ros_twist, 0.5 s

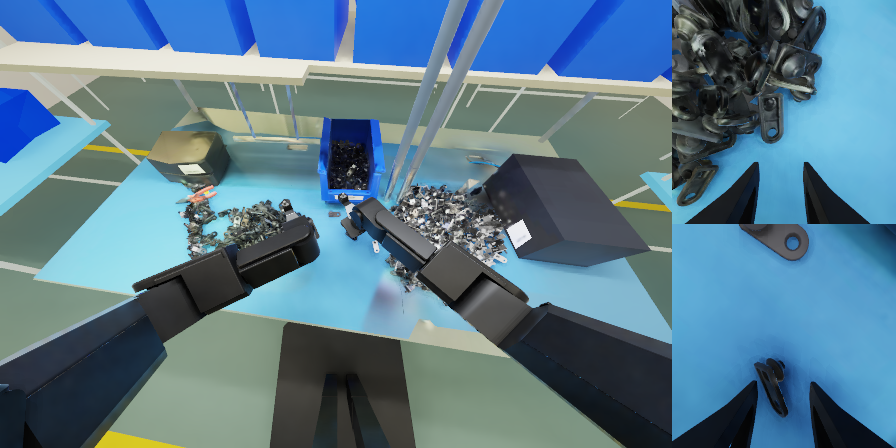R 526 -37 35, 19 13 -97, 56 -83 -1, 36. L 484 141 61, 33 15 -93, 43 -90 1, 29. Base. Camera 217 26 619, 50 0 -87, -1 -100 0

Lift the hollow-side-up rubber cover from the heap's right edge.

right_twist: {linear: {x: 0.001, y: -0.006, z: -0.002}, angular: {x: -0.01, y: 0.00, z: 0.00}}
right_gripper: {position: 0.036}
left_twist: {linear: {x: -0.005, y: 0.002, z: -0.006}, angular: {x: 0.01, y: 0.01, z: 0.00}}
left_gripper: {position: 0.030}
cmd_vel: {linear: {x: 0.000, y: 0.000}, angular: {z: 0.000}}
